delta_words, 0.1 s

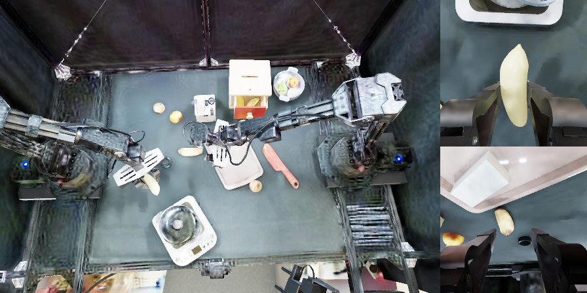R -41 875 319, -52 85 4, -8 0 -100, 43. L -219 861 208, 13 98 -17, -82 1 -58, 22. Camera 951, 0 93 36, 100 0 0

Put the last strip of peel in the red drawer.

R left 28 down 22 away 9 ccw 4 tipright 1 open 1 L tipaway 0 close 10
